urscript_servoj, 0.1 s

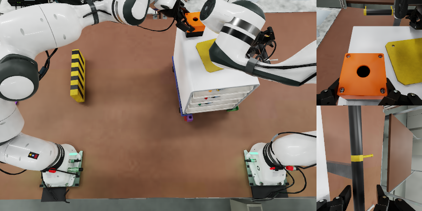R joints 8 -9 35 -117 -36 76 37, 385 -405 409, 8 -80 -60, 6 -60 80, 49. L joints -18 28 -38 -84 -14 143 46, 511 -117 417, 8 -70 -71, -99 -11 0, 74. Camera -98 20 1039, 36 0 -93, -1 -100 -1
servoj([0.1317, -0.1543, 0.6024, -2.0386, -0.6363, 1.3238, 0.6517]) # right
rq_move(115) # right
servoj([-0.3055, 0.4886, -0.6712, -1.4707, -0.2433, 2.4943, 0.7996]) # left
rq_move(44) # left

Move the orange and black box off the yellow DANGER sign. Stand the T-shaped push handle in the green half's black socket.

rq_move(112) # right
rq_move(142) # left
